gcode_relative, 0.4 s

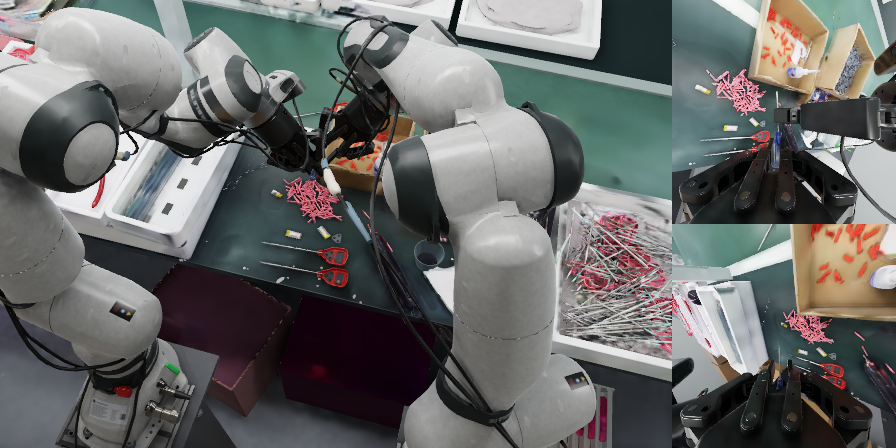R 494 76 182, -31 54 -78, -7 -83 -55, 25. L 443 80 188, -2 -57 -82, 25 -80 55, 15. Camera -240 -148 1151, 51 14 -85, 26 -96 0

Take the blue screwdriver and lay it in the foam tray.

T1 G91 G1 X5.4 Y-10.6 Z14.4 A0.0 B0.0 C0.0 S24.5
T2 G91 G1 X0.5 Y3.0 Z0.2 A0.2 B-0.1 C0.0 S0.0
